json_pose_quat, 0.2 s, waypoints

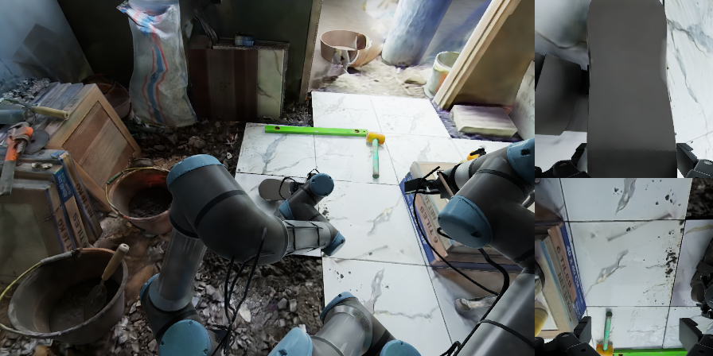R 376 -324 424, 47 0 -88, 1 100 1, 88. L 608 -64 87, 54 2 -84, 84 -4 54, 87. Camera -75 74 968, 65 3 -76, 8 -100 3
{"right": {"position": [0.376, -0.324, 0.424], "rotation": [0.244, 0.006, 0.970, 0.002], "gripper": 0.088}, "left": {"position": [0.608, -0.064, 0.087], "rotation": [0.188, 0.690, 0.667, 0.210], "gripper": 0.087}}

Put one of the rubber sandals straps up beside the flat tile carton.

{"left": {"position": [0.608, -0.063, 0.086], "gripper": 0.058}}
